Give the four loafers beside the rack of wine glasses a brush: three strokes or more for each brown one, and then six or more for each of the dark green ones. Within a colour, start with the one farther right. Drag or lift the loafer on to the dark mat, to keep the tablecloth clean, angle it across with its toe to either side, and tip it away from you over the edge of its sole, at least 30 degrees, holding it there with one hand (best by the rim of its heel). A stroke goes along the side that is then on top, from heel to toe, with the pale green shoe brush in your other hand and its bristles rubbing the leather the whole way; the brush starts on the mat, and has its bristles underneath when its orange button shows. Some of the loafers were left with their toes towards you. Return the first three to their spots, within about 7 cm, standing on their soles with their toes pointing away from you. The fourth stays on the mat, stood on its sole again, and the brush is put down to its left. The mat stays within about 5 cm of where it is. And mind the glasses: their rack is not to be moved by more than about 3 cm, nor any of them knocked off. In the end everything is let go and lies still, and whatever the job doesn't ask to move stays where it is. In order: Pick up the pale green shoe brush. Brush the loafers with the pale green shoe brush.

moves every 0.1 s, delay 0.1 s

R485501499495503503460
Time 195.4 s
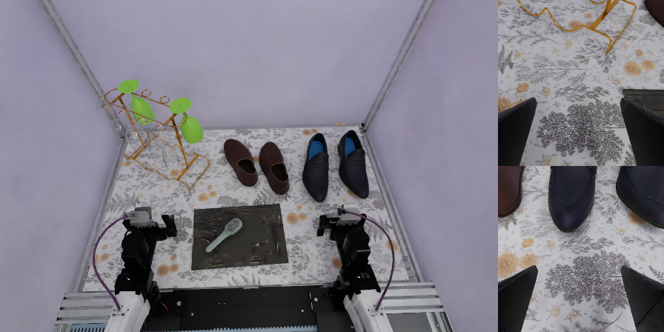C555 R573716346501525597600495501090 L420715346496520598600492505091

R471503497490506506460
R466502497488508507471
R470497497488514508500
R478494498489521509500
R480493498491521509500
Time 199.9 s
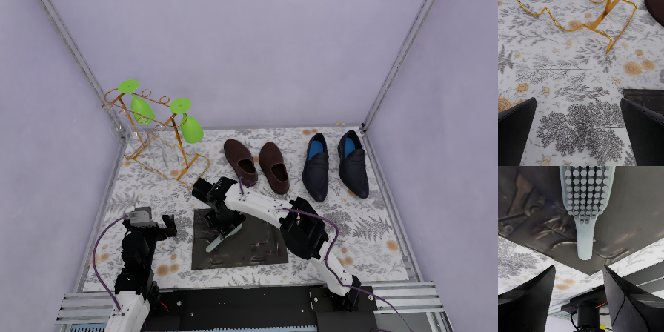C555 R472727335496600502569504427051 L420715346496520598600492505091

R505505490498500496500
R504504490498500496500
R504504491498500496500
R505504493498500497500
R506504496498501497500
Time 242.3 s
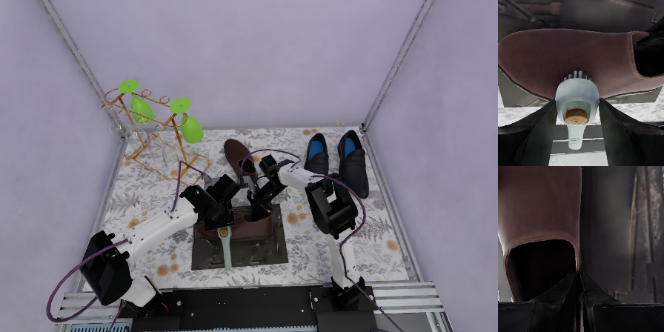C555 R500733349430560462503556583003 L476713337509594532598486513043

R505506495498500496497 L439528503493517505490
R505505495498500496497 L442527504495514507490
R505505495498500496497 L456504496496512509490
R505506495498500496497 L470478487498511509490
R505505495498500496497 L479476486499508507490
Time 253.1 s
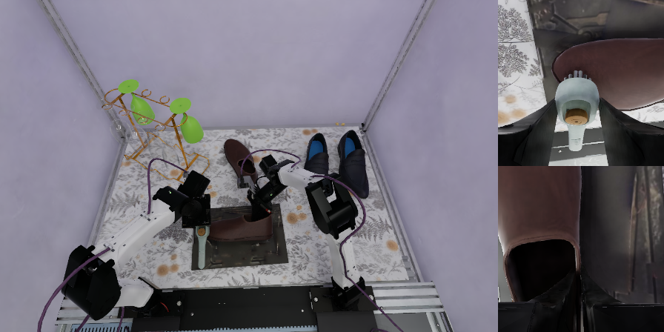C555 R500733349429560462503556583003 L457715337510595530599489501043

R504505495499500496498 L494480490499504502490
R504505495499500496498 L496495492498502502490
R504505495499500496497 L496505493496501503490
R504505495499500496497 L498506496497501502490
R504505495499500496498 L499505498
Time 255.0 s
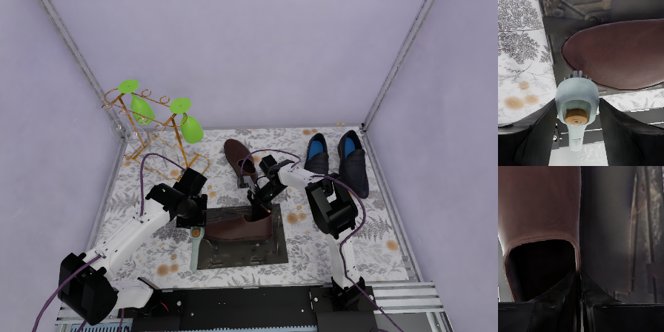C555 R500733349429560462503556583003 L456710335509595529600491498043

R504505495499500496498
R504495493504500496498 L488493499502500498490
R505486491509501495498 L474487497504500497490
R505478491514501495498 L464481496506501495490
R507470492516504493497 L458480494509502494490
R509464494514509493497 L457484492509504494490
R509458497513512496498 L458493490507505494490
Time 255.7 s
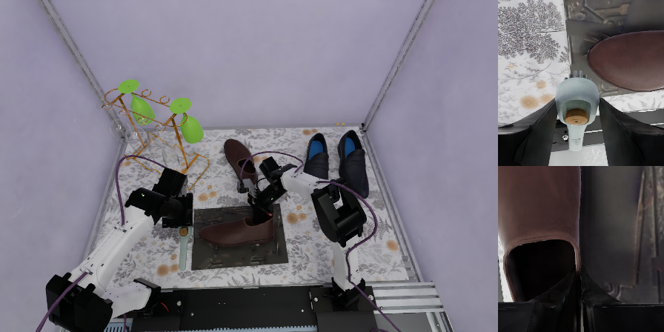C555 R503731345433568471504543590003 L443706334512592536599487501043

R507453500513515498498 L459498490507506494490
R502449503515515500498 L460499491507507494490
R496446505516515504498 L463499491508508494490
R489450506513511507498 L478497495507509495490
R488447506515513508498 L493497497505509496490
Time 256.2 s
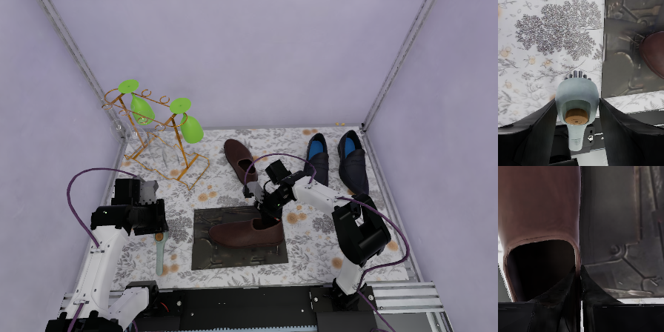C555 R510725343440579489520528594003 L424707331515589543598482502043

R489447506516514507498 L505496498504509497490
R489450504515513508498 L507496499503507497490
R489447504517514508498 L506497498502504497490
R488449507518514509498 L505496499502503498490
R488453506518514508498 L505496499502502498490
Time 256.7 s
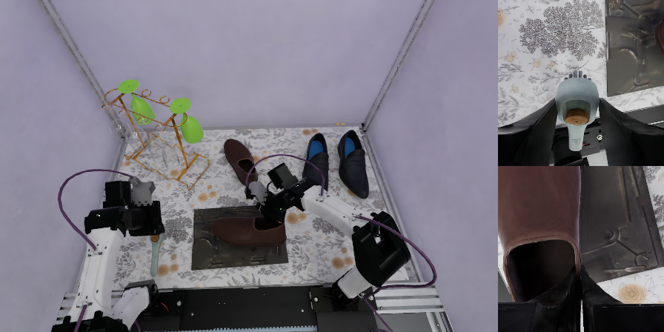C555 R513719342444583507531513594003 L425706331520588543598480494043

R487454506518514508498 L503497499
R486455508519514508498 L501499499
R486456509519515509498
R485458510516512511498
R485457510518514510498
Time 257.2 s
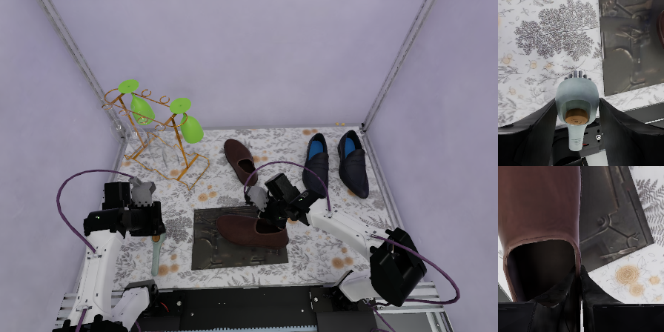C555 R515716340452585522539498592003 L425706330522587544598479493043

R485457510520515510498
R484457509519515510498
R483458510516512513498
R483458515513510515498
R482461515511508517498
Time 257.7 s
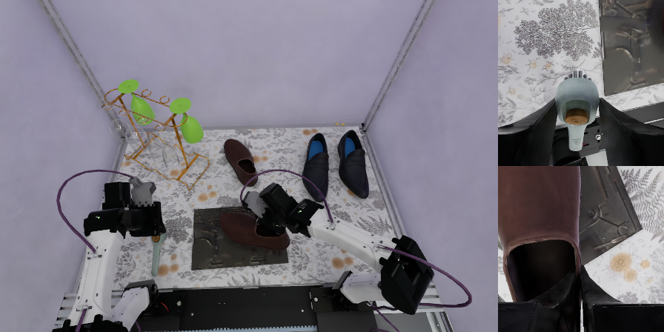C555 R516715339461585536546484587003 L425706330522587544597479493043

R480461512510506517498
R479461511509505518498
R479463510509504517498
R481469509507503515498
R484478508505502510498
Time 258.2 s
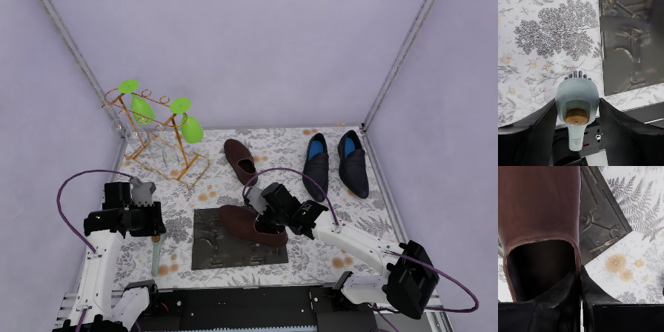C555 R514709340456579543552483584003 L425706330522587544597479493043

R489487506503501506498
R493493505501500503498
R497498502
hold
R500503500
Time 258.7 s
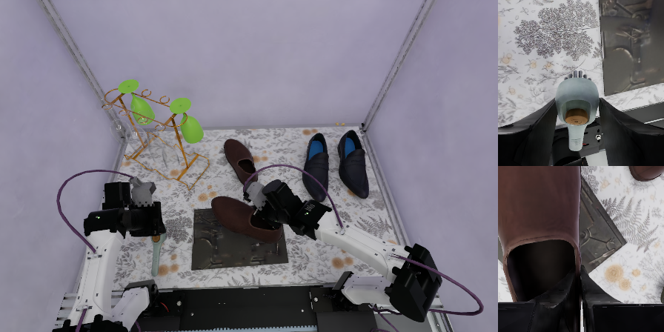C555 R511704342452574546554484583003 L425706330522587544597479493043

R501503500
R501503500
R501503500
R501503500
R502503500
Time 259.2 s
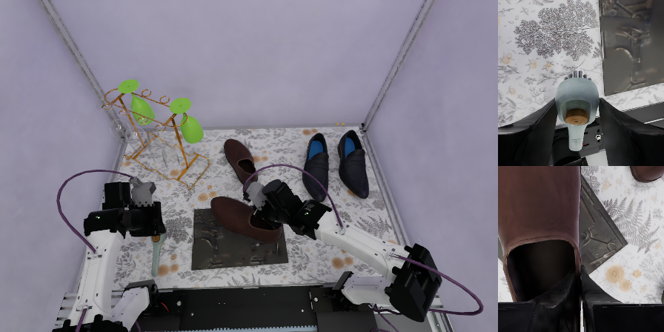C555 R511705342451574546554484583003 L425706330522587544597479493043

R502502500
R502501500
R502501500
R508499508500508499498
R514497516500517499498
R520495524500524500498
R525494530500530500498
